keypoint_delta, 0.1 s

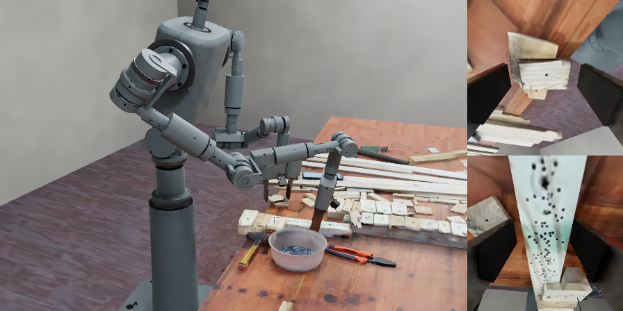R 274 836 1624, -19 98 4, -23 0 -97, 63. L 160 832 1841, -5 98 20, -97 0 -23, 79. Base. Camera 868, 0 34 94, 100 0 0

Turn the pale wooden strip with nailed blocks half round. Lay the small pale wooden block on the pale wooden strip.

R499504499499501496501501505 L501504501503499501495499499 B500500500
